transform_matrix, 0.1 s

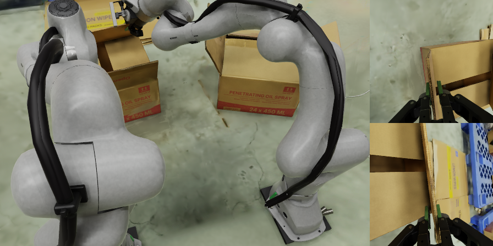R 742 89 311, 57 37 -74, 78 5 63, 16. L 474 293 331, 26 11 -96, 96 7 27, 16. Camera -310 171 1091, 56 -17 -81, -29 -96 0
right matrix: -0.271 0.777 0.568 0.742 0.928 0.054 0.368 0.089 0.256 0.627 -0.736 0.311; gripper: 0.016
left matrix: -0.094 0.960 0.262 0.474 0.992 0.066 0.112 0.293 0.090 0.270 -0.959 0.331; gripper: 0.016

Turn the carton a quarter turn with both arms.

right matrix: -0.269 0.782 0.562 0.736 0.927 0.052 0.371 0.088 0.261 0.621 -0.739 0.311; gripper: 0.000
left matrix: -0.094 0.960 0.263 0.478 0.992 0.067 0.110 0.293 0.088 0.271 -0.958 0.332; gripper: 0.000
